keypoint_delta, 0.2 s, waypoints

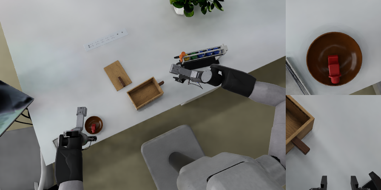R 193 992 343, -43 83 35, 31 -23 92, 36. L -284 1029 -16, 0 100 0, 100 0 4, 33. Camera 1120, 0 98 22, 100 0 0

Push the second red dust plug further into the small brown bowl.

R494485515504505471490507484 L500500500495500500504500500
